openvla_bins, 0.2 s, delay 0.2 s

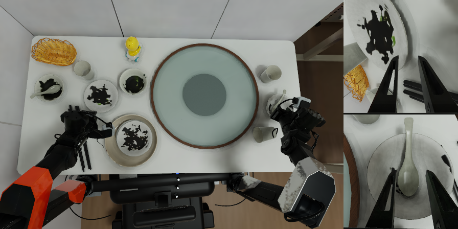R 452 -23 824, 23 -57 79, 94 35 -2, 32. L -309 4 809, 7 -49 87, -15 86 49, 23. Camera 853, 5 -17 -98

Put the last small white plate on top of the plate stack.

128 128 128 128 128 128 91 128 126 132 127 128 128 69
